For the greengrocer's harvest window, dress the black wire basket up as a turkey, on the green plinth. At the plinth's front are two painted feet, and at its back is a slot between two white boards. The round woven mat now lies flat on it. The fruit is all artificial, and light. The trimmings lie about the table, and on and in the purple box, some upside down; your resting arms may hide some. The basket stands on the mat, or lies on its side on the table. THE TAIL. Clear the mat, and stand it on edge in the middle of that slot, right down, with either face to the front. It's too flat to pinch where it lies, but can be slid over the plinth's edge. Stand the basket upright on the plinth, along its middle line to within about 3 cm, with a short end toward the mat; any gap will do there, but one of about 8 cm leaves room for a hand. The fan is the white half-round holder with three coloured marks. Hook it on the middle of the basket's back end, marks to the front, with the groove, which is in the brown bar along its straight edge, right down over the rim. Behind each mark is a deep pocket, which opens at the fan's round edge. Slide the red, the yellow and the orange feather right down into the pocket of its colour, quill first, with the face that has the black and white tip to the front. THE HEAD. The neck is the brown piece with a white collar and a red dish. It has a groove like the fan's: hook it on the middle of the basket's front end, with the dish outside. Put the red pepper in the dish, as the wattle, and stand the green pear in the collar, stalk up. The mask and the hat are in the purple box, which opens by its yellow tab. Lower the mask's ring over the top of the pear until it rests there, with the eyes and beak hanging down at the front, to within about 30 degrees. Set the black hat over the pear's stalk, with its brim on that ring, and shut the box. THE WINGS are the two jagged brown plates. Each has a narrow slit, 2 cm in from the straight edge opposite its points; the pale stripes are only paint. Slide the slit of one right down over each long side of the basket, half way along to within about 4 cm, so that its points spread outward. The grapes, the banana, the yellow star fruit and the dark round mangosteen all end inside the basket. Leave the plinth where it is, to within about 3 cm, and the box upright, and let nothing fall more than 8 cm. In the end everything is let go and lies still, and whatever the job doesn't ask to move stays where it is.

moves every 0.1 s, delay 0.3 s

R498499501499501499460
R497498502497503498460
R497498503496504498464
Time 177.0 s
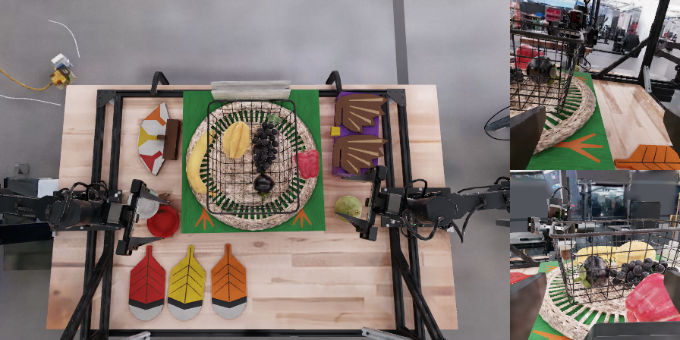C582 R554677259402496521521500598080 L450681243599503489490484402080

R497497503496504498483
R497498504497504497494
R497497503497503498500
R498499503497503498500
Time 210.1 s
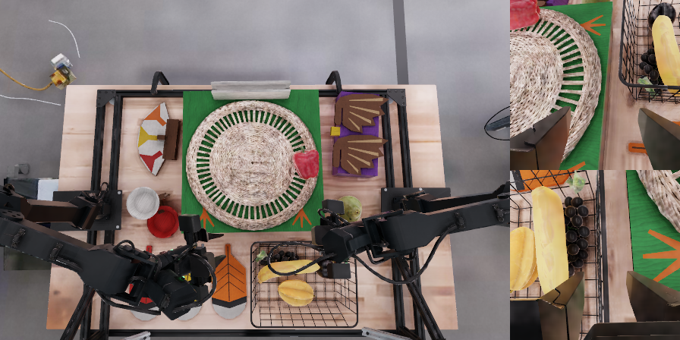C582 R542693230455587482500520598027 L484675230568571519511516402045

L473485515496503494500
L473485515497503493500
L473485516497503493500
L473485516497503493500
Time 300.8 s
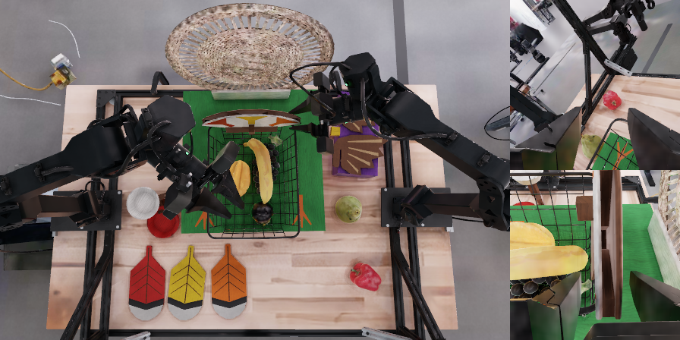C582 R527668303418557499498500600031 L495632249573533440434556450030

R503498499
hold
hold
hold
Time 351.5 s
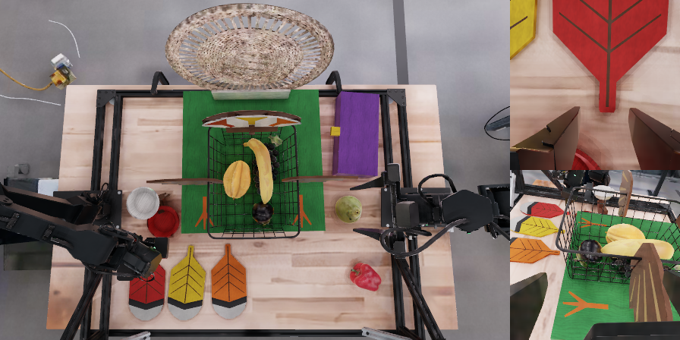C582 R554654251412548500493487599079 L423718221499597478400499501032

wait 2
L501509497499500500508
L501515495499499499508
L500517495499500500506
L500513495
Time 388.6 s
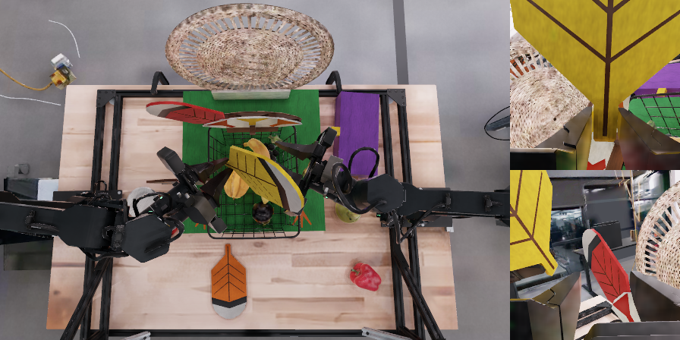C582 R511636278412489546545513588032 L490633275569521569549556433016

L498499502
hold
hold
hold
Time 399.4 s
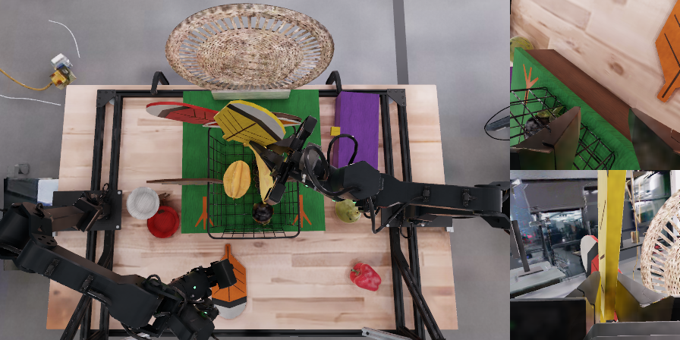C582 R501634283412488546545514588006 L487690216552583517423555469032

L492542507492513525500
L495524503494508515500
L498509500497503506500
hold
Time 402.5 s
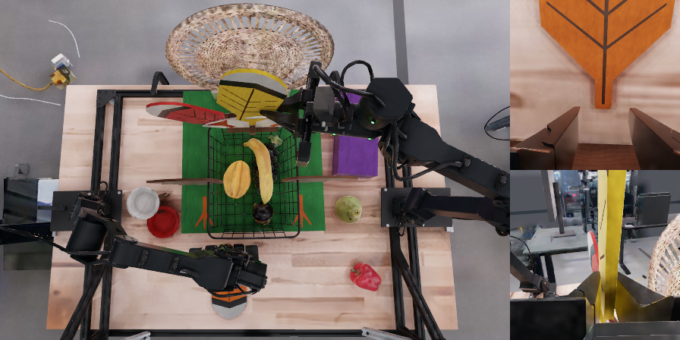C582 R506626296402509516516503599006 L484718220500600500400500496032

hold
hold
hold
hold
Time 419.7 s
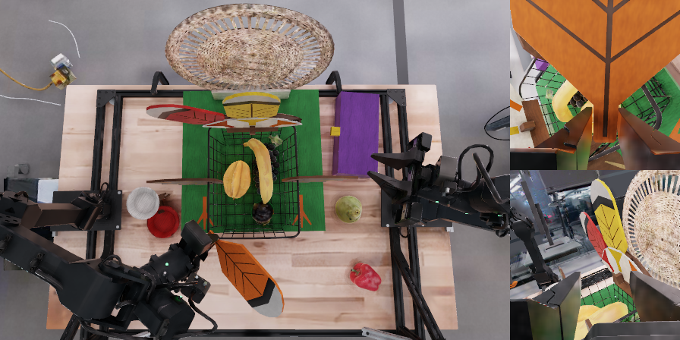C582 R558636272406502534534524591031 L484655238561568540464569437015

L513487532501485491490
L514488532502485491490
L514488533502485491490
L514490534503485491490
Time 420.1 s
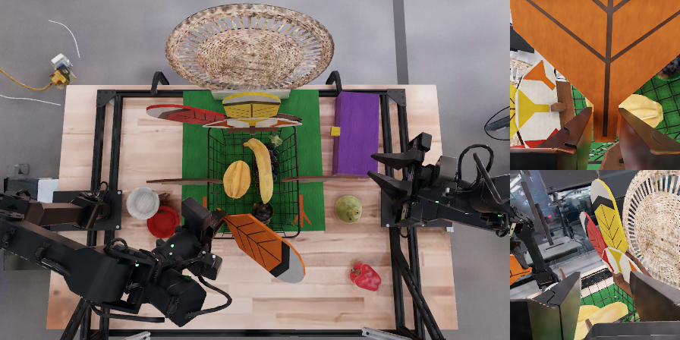C582 R558636272406502534534524591031 L488650249561560552485573433015

L514492534503485492490
L515494533505485492490
L517495532505485492490
L518497531506486492490
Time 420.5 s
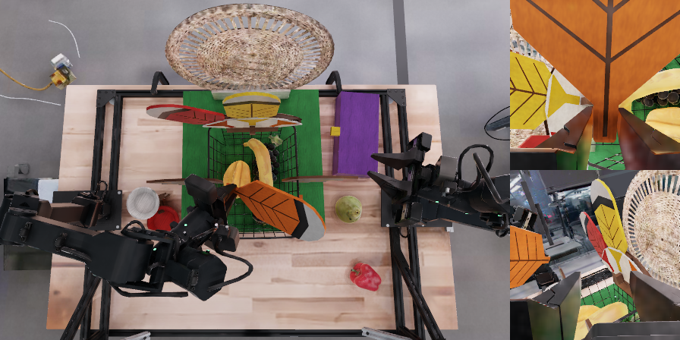C582 R558636272406502534534524591031 L494646263555551566507576435016

L519498528507487493490
L513500518505492496490
L512501514504494497490
L514501513504494497490
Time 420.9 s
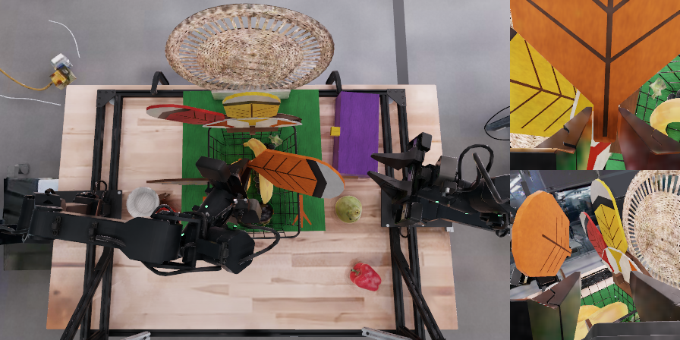C582 R558636272406502534534524591031 L501645275545540580528579445016

L515502513505494497490
L510501510504496498490
L508500507503497498490
L508501506503498499490
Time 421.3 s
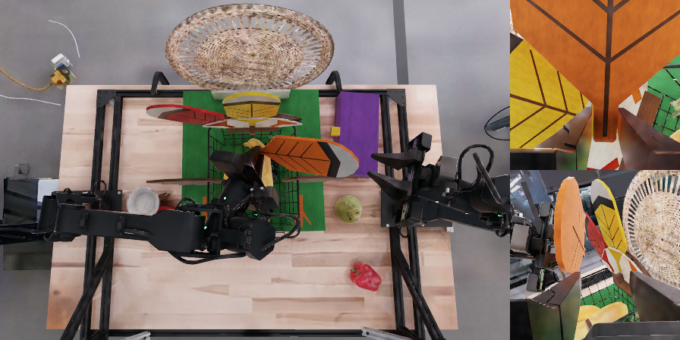C582 R558636272406501534534524591031 L507646282538531587537581455016

L507501505502498499490
L506501504502498499490
L505500503
L505501502501499499490
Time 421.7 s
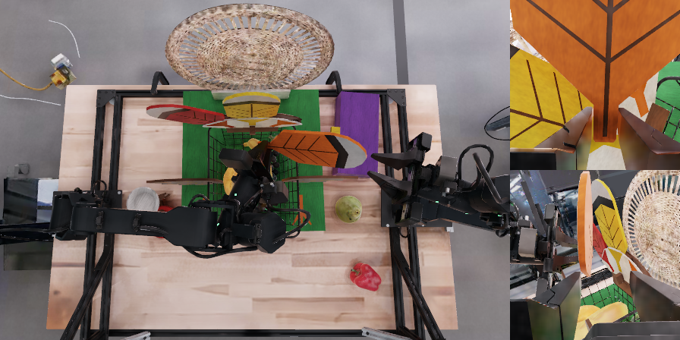C582 R558636272406501534534524591031 L510647284536527589539582459016

L504500503502499499490
L504500503
L504501503501499500490
L502499501
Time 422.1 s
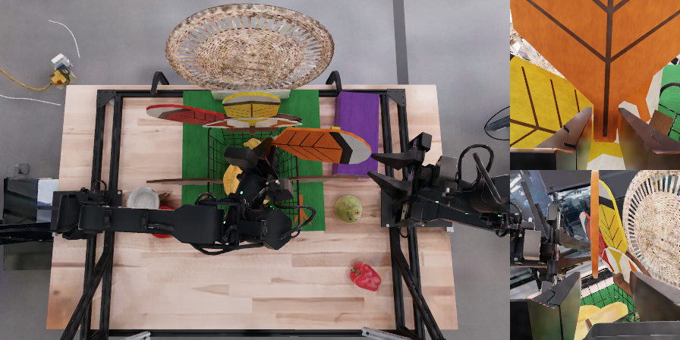C582 R558636272406501534534524591031 L512647286535525590541583461016

hold
hold
hold
hold
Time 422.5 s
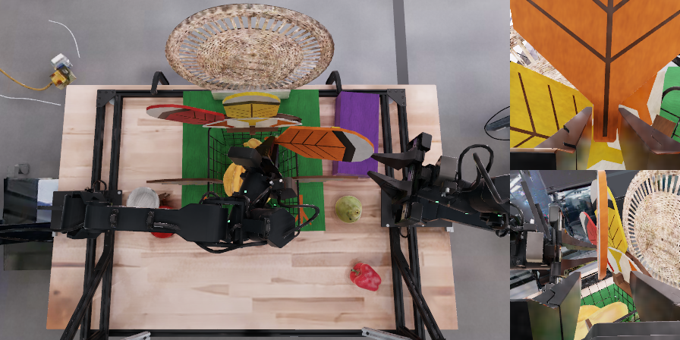C582 R558636272406502534534524591031 L513647286534524591541583463016

hold
R492499502
R474500509
R460499515501500501500
R465501514
R483502506
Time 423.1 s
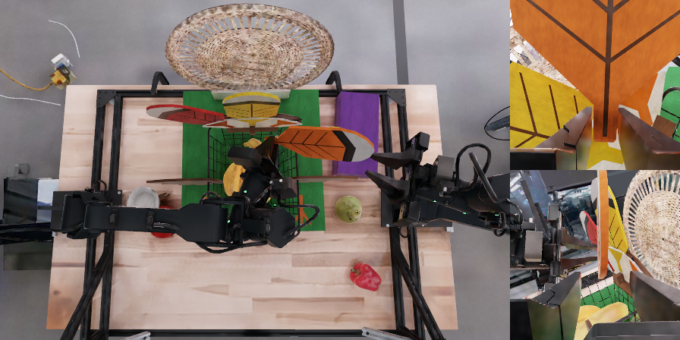C582 R555637273406502534534524591031 L513647286534524591541583463016

R496502501
hold
hold
hold
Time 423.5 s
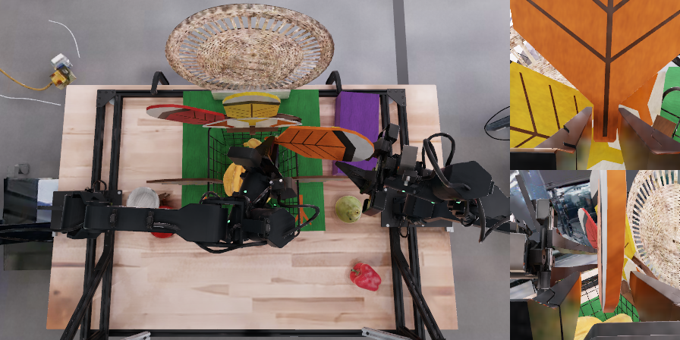C582 R543638277406503534534523591031 L513647286534524591541583463016

R501499500500501500468
R501499500500500500468
R500500500500500500481
hold
hold
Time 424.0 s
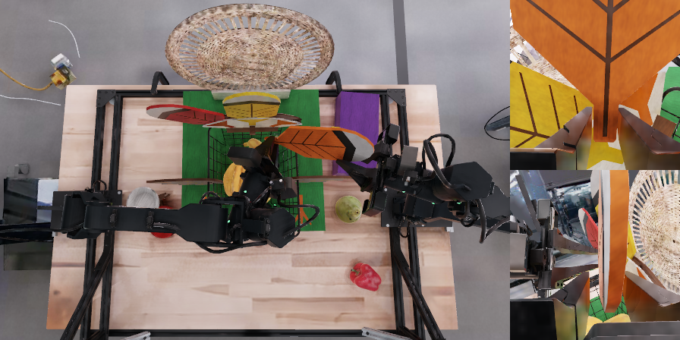C582 R544638277406503535534523591005 L513647286534524591541583463016

hold
hold
hold
hold
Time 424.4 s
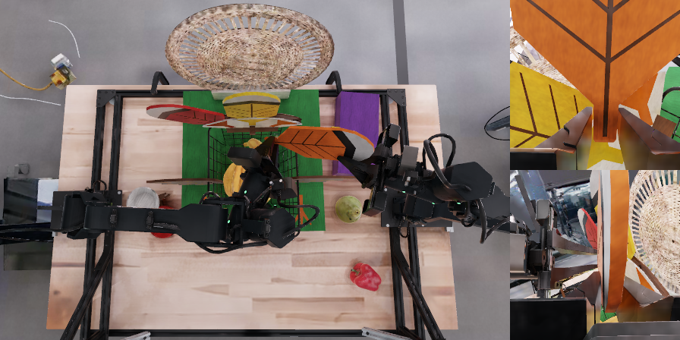C582 R544638277406503534534523591006 L513647286534524591541583463016

hold
hold
hold
hold
L500500500500500500518
L500501500500500500518
L500500500500500500515
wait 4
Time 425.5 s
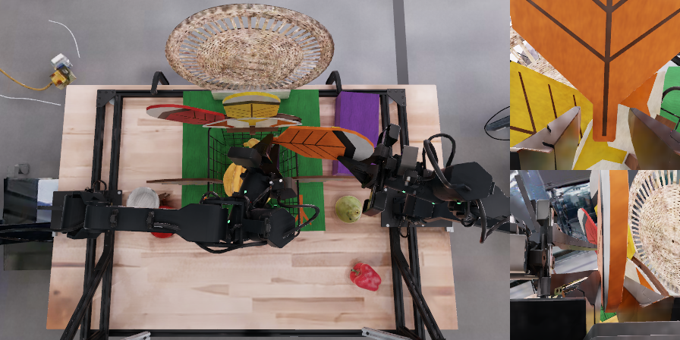C582 R544638277406503534534523591006 L513647286534524591541583463032

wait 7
L495497487
L490494474
L486492467
L484492469
L480495472499501498500
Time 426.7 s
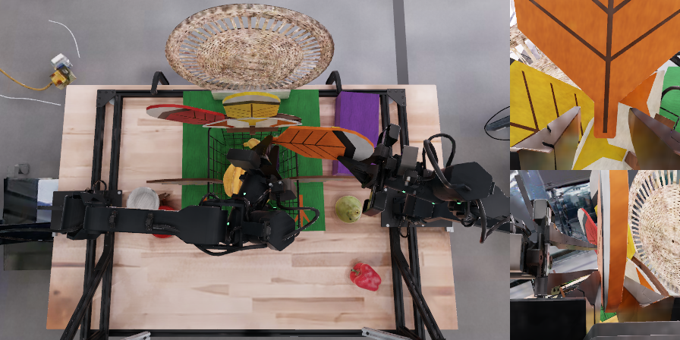C582 R544638277406503534534523591006 L512647283534524591541583463032

L476497474498502497500
L474502475498503498500
L473504477498504499500
L472507478497505499500
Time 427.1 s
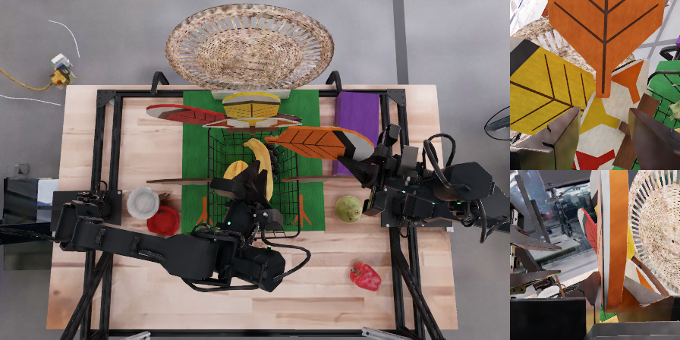C582 R544638277406503534534523591006 L505644271535524590542582462032

L473510479496505499500
L473513481495506499500
L473516482495506500500
L473518483495506501500
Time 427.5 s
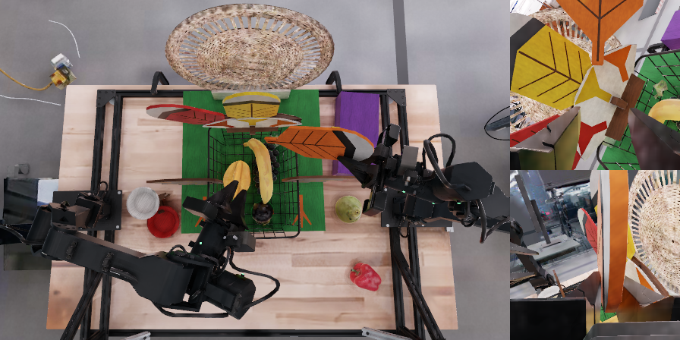C582 R544638277406503534534523591006 L493646260542526587541580456032

L473520483495507502500
L474521484494507502500
L475521484494507502500
L475522485494506503500
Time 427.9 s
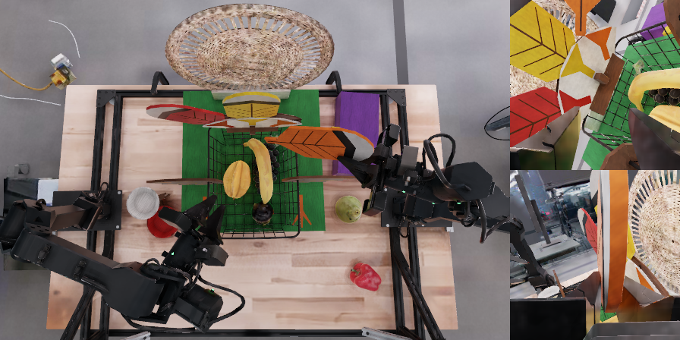C582 R544638277406503534534523591006 L482653253549533581537576447032

L475523485494506503500
L476524484494506503500
L476524485494506503500
L476524485494505504500
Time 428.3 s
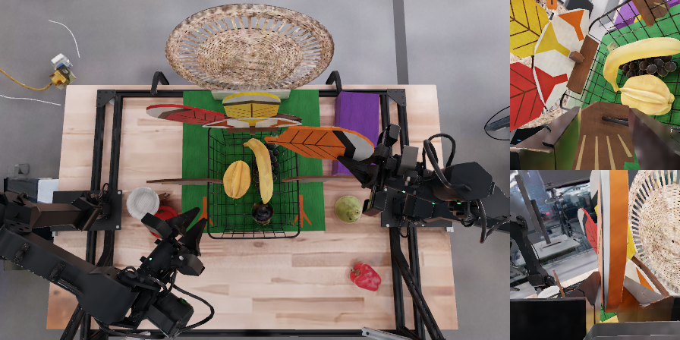C582 R544638277406503534534523591006 L473660248554540574530573439032

L476525486494505504500
L477525485494505504500
L477525485494504504500
L478525485494503505500
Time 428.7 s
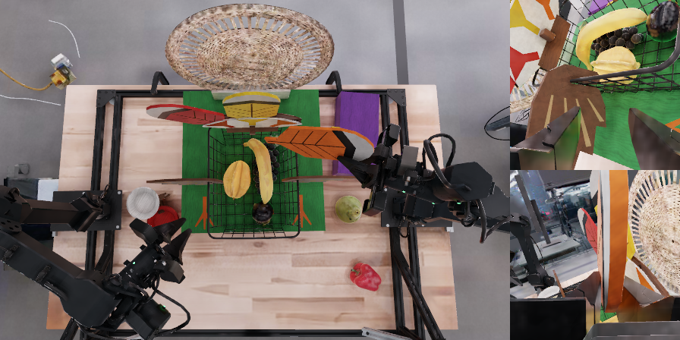C582 R544638277406503534534523591006 L464670241557548566522569431032

L478526487494503505500
L478527488495502505500
L479527488495502504500
L479528488495501504500
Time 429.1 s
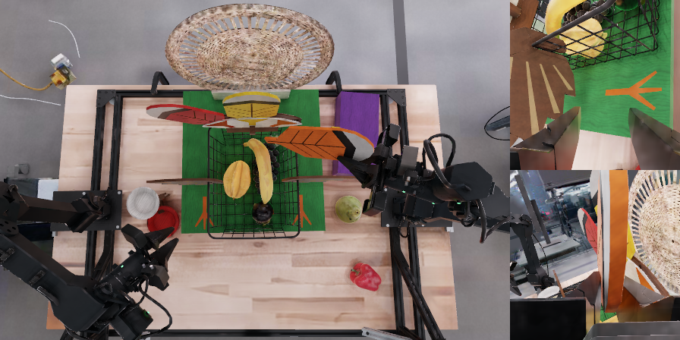C582 R544638277406503534534523591006 L455680236557557559514564425032

L479530489496500505500
L480530489496499505500
L481531491496499504500
L483531492496499504500
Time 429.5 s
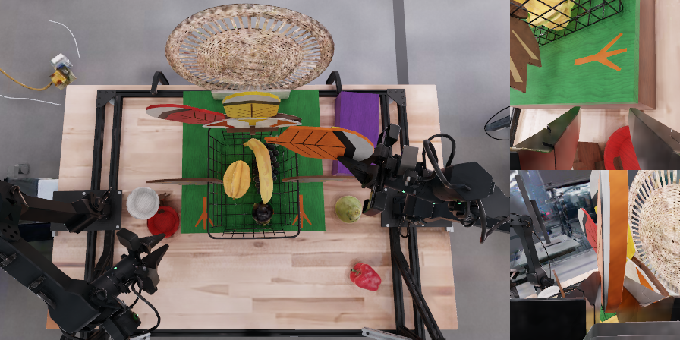C582 R544638277406503534534523591006 L446690231555564554509560420032

L483531493497498504500
L490519496498498502500
L492517497499498501500
L492518498498498502500
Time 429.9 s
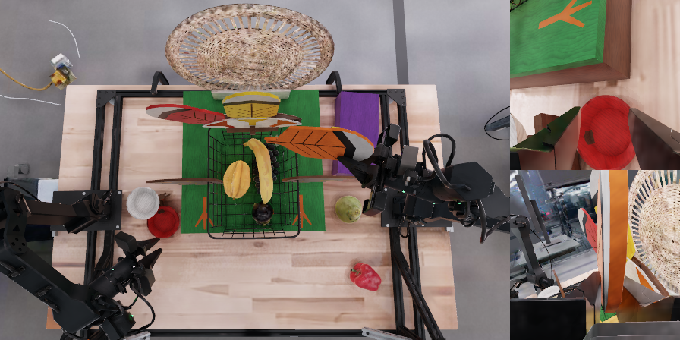C582 R544638277406503534534523591006 L438704227549570551507555417032

L491519498499498503500
L494513498
L496510499
L496510500499499501500
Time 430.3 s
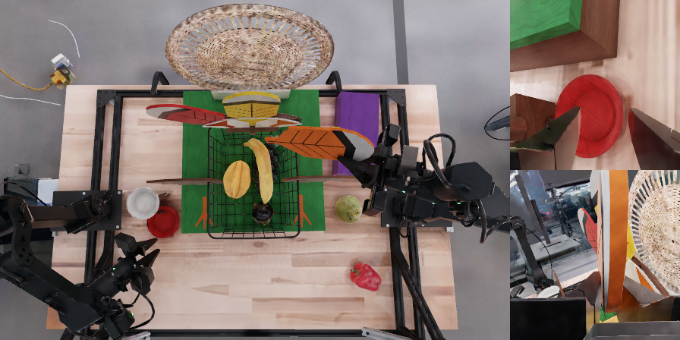C582 R544638277406503534534523591006 L435711225546573551508553416032

L496509500
L497507500
L498506500500499500500
L498505500
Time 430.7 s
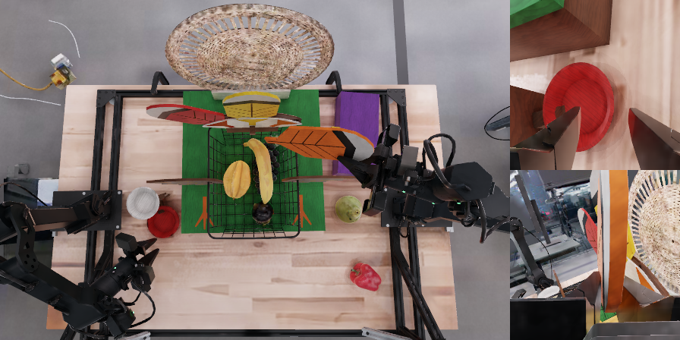C582 R544638277406503534534523591006 L433715225545574551509553416032

L498505500
L498505499499499501500
L498505500
L499502500
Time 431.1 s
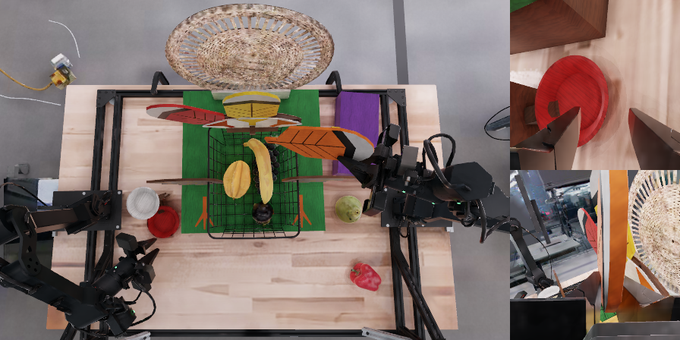C582 R544638277406503534534523591006 L432717225544574551509553416032

hold
hold
hold
R500499501501500499495
